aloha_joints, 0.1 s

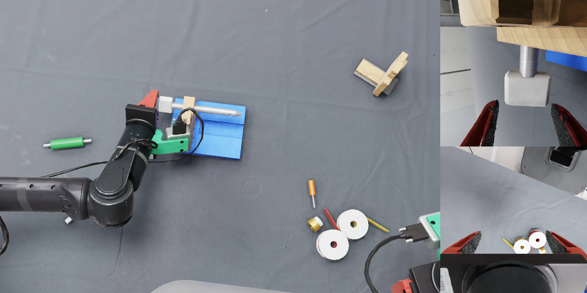R joints 39 119 -22 2 -90 78, 194 -266 194, -11 1 -99, -32 95 4, 98. L joints -1 138 -54 97 79 0, 465 190 75, 82 -9 -57, -57 3 -82, 44. Camera 206 41 921, 22 2 -97, 9 -100 0
[-0.025, 2.413, -0.938, 1.695, 1.378, 0.003, 0.45, 0.674, 2.070, -0.386, 0.035, -1.569, 1.366, 1.00]

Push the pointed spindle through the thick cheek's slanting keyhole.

[-0.029, 2.403, -0.933, 1.692, 1.373, -0.006, 0.45, 0.674, 2.070, -0.386, 0.035, -1.569, 1.366, 1.00]
